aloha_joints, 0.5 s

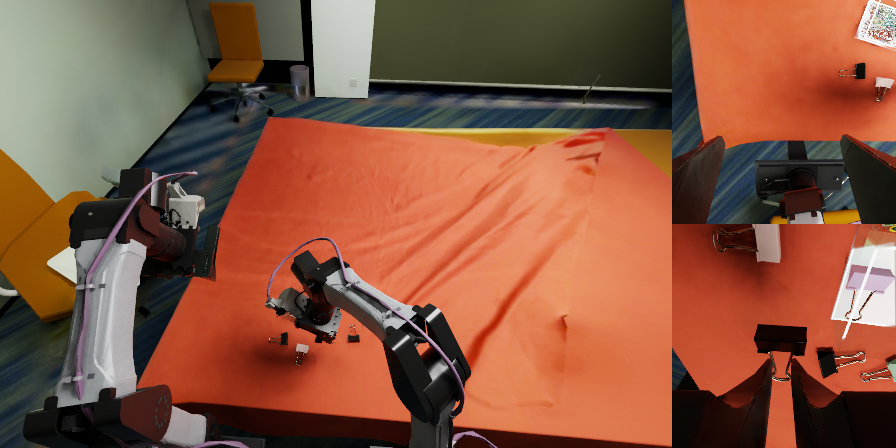R joints 41 106 83 -62 -11 -38, 248 -4 78, -5 19 -98, 98 -19 -9, 14. L joints 12 85 110 -88 6 10, 270 276 299, 46 -1 -89, 0 -100 1, 87. Camera -80 -40 823, 70 4 -72, 6 -100 1
[0.211, 1.483, 1.912, -1.533, 0.100, 0.180, 1.00, 0.708, 1.851, 1.443, -1.074, -0.184, -0.657, 0.16]

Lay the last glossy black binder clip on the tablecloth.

[0.211, 1.483, 1.912, -1.533, 0.100, 0.180, 1.00, 0.759, 1.842, 1.279, -0.929, -0.127, -0.577, 0.00]
